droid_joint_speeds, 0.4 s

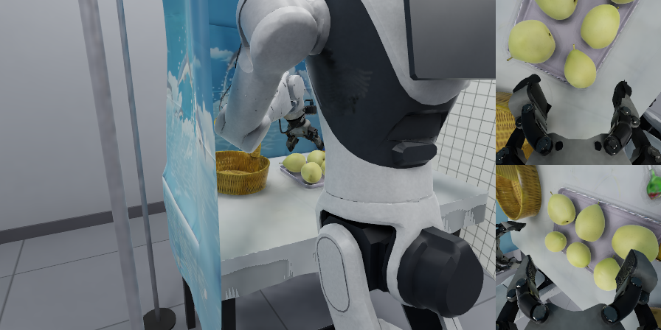R joints -21 -37 22 -65 15 -12 69, 501 -280 154, 13 59 -79, 28 -79 -54, 120. L joints 44 -92 -41 -78 50 -7 -77, 409 -117 132, 10 -46 -88, -84 -51 18, 96. Camera -563 546 507, 85 -38 -35, -41 -91 0

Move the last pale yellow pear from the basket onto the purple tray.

[0.00, 0.00, 0.00, 0.00, 0.00, 0.00, 0.00, 0.00, -0.04, 0.02, 0.04, 0.00, -0.03, 0.02, 0.02, 0.19]
